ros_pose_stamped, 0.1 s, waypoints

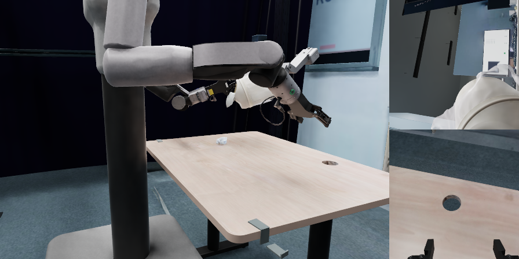R 458 -328 161, 78 20 -59, 24 -97 -1, 70. L 478 119 268, 84 -40 37, 34 -16 -93, 9. Camera -142 -906 290, 38 91 -20, 92 -38 0
right_pose: {position: {x: 0.4582, y: -0.3283, z: 0.1609}, orientation: {x: -0.885, y: -0.104, z: -0.450, w: 0.059}}
right_gripper: {position: 0.0704}
left_pose: {position: {x: 0.4778, y: 0.1193, z: 0.2680}, orientation: {x: -0.300, y: 0.472, z: -0.702, w: 0.441}}
left_gripper: {position: 0.0088}

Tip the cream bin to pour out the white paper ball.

left_pose: {position: {x: 0.4640, y: 0.1197, z: 0.2739}, orientation: {x: -0.331, y: 0.530, z: -0.668, w: 0.405}}
left_gripper: {position: 0.0000}
